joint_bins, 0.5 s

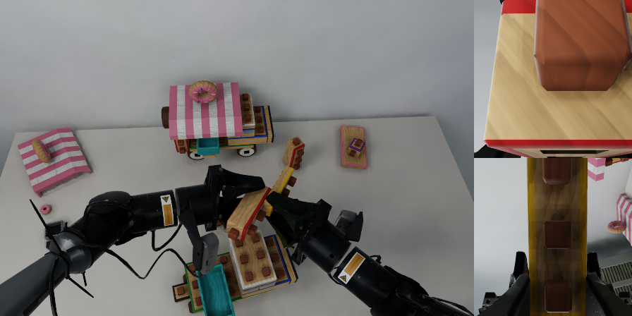R joints 43 63 -23 -2 -33 105, 256 -58 269, 72 69 -6, -21 13 -97, 31. L joints -24 88 -52 76 -54 23, 280 -25 269, 21 -96 -17, -20 13 -97, 46. Camera 14 15 800, 54 -3 -84, -5 -100 0

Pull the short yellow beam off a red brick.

128 128 128 128 127 128 0 127 128 126 132 131 124 2
